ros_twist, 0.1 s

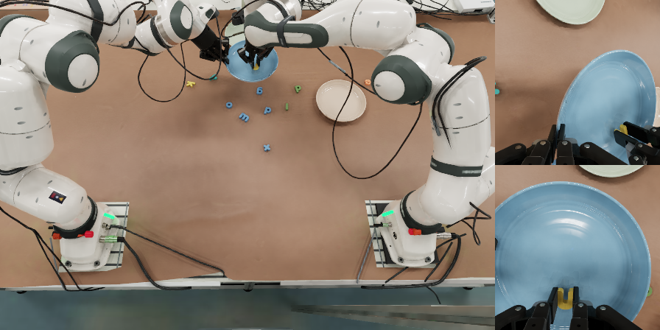R 551 -27 155, 0 0 -100, 34 -94 0, 21. L 574 82 145, 0 -52 -85, -1 -85 52, 6. Camera -264 29 1087, 40 -2 -92, -2 -100 1

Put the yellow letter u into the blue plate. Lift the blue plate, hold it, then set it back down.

right_twist: {linear: {x: 0.000, y: 0.000, z: 0.000}, angular: {x: 0.00, y: 0.00, z: 0.00}}
right_gripper: {position: 0.005}
left_twist: {linear: {x: 0.016, y: -0.008, z: 0.008}, angular: {x: 0.00, y: 0.00, z: 0.00}}
left_gripper: {position: 0.000}
